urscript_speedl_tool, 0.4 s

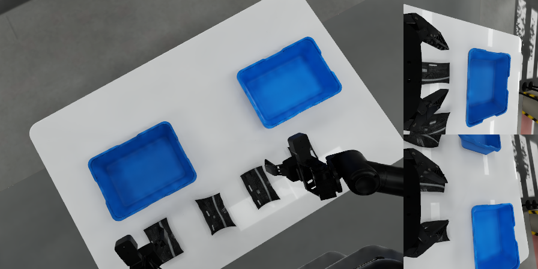R 254 1069 96, -30 87 39, 89 11 45, 99. L -187 1068 -162, -19 87 46, 87 -7 48, 100. Camera 1167, 0 99 15, 100 0 0

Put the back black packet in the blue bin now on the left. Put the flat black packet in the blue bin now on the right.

speedl(in_tool([-0.066, -0.090, -0.015, -0.07, -0.02, -0.02]), a=5) # right
rq_move(0) # right
speedl(in_tool([-0.047, 0.024, -0.012, 0.07, -0.02, 0.06]), a=5) # left
rq_move(1) # left
